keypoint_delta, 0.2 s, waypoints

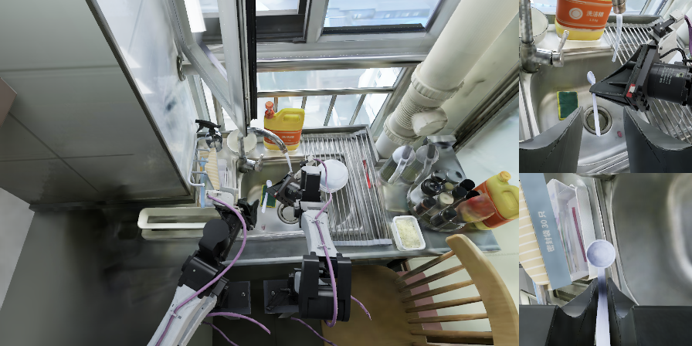R 33 870 432, -51 55 67, 62 77 -15, 8. L -31 749 337, 38 12 92, 90 -30 -33, 35. Camera 982, 0 87 50, 100 0 0

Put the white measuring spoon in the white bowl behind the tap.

R504455500503483512490477512 L508510497491501505500505498
